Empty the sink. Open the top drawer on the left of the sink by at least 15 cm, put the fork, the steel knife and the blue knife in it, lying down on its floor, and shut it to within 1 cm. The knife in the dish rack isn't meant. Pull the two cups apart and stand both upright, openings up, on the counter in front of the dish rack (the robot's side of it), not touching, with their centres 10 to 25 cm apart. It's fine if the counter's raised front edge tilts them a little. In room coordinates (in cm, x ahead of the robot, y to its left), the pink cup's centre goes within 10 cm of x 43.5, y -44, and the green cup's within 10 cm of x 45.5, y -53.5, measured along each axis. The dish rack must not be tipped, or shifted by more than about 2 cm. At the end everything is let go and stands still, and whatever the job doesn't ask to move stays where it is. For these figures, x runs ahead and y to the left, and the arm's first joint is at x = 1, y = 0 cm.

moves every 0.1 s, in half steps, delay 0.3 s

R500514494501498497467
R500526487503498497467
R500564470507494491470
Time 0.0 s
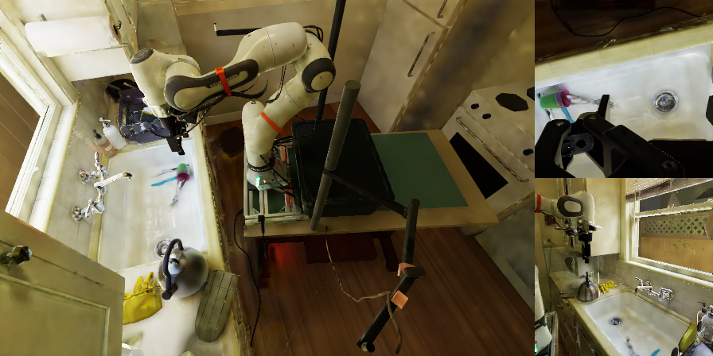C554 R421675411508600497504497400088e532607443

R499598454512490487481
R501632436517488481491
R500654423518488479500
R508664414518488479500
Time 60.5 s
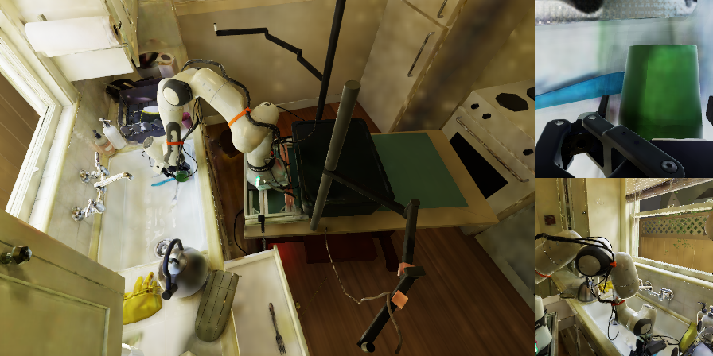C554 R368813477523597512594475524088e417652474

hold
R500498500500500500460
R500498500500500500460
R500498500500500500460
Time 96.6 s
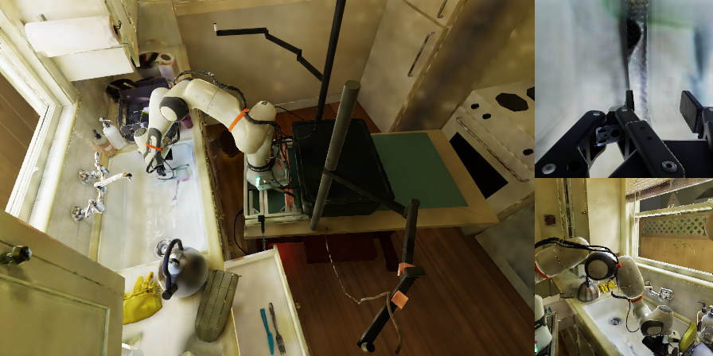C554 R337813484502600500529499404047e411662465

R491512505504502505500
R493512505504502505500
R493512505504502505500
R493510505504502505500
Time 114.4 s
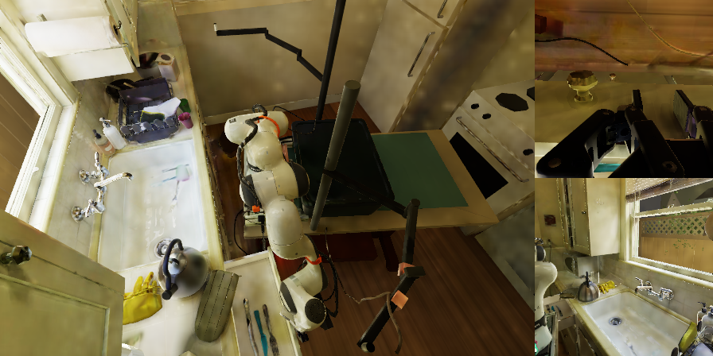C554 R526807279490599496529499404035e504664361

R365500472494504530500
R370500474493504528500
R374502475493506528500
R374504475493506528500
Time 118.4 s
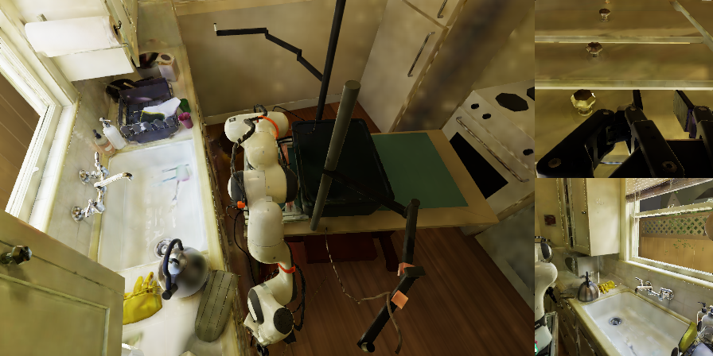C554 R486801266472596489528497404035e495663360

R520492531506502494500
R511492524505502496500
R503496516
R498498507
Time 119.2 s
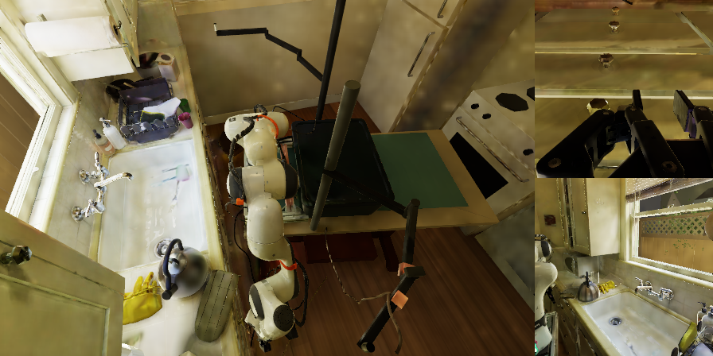C554 R489799270476597493527500404035e495659360

R501504496
R501504496
R501504496
R501504496
R501504496
R501504496
R501504496
R501504496
R500504494
R502502493
R500502494
R501500496
hold
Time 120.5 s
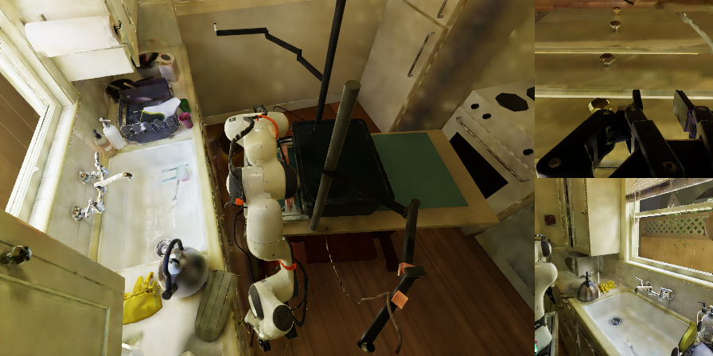C554 R489800270476597493527500404035e495659360

hold
hold
hold
hold
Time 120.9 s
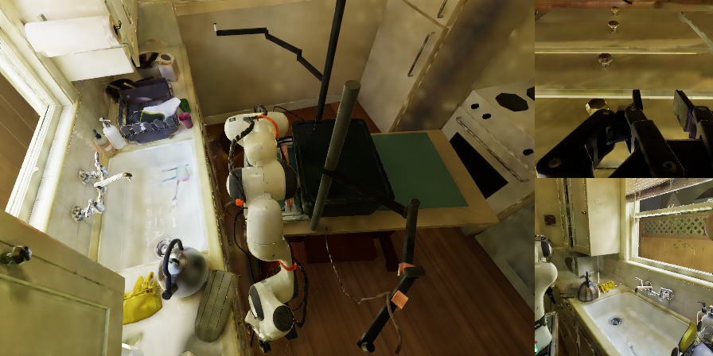C554 R489800270476597493527499404035e495659360

hold
hold
hold
hold
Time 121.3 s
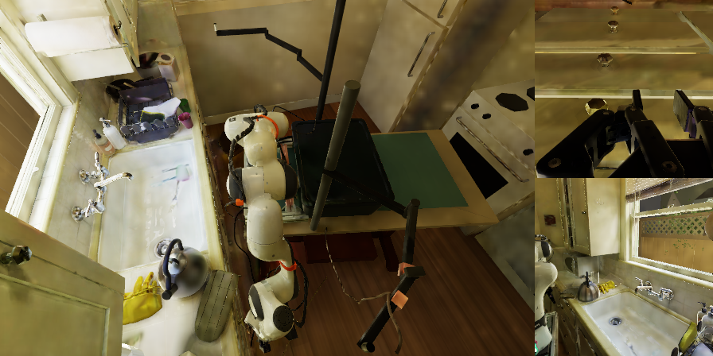C554 R489800270476597493527499404035e495660360

hold
hold
hold
hold
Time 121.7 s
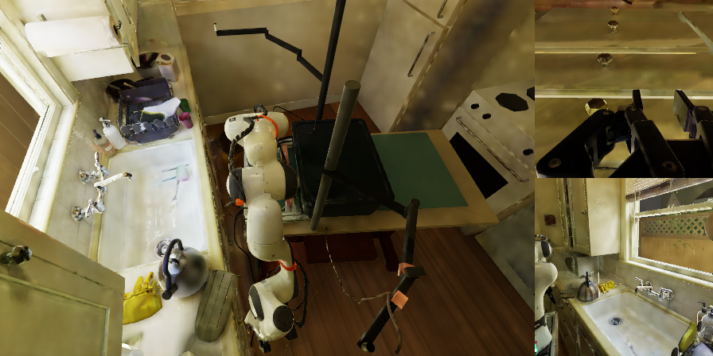C554 R489800270476597493527499404035e495660360

hold
hold
hold
hold
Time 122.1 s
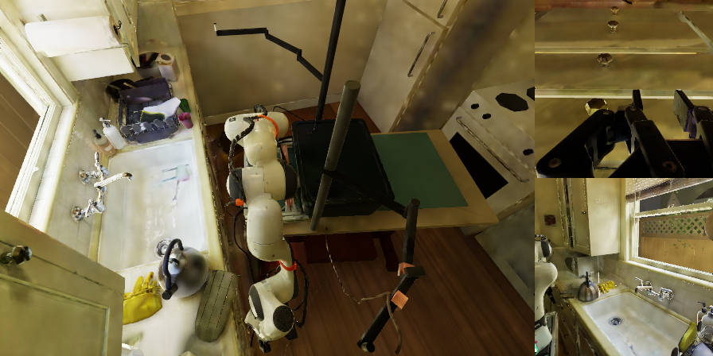C554 R489800270476597493527499404035e495660360

done
